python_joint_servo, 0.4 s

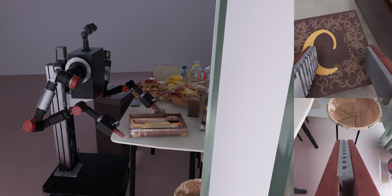R joints 67 -70 -71 -136 27 64 0, 316 -401 125, 79 0 -61, 3 -100 4, 0. L joints -85 -107 134 -109 38 75 -25, 483 162 63, 71 -11 -70, -15 -99 0, 42. Camera 607 -1776 870, -10 93 -34, 99 11 0
right.servo_j([1.170, -1.219, -1.233, -2.381, 0.464, 1.122, -0.004])
right.gripper.move(0.000)
left.servo_j([-1.479, -1.870, 2.331, -1.911, 0.661, 1.305, -0.439])
left.gripper.move(0.042)

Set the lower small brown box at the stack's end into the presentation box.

right.servo_j([1.167, -1.237, -1.221, -2.380, 0.471, 1.124, -0.024])
left.servo_j([-1.435, -1.923, 2.383, -1.929, 0.734, 1.388, -0.461])
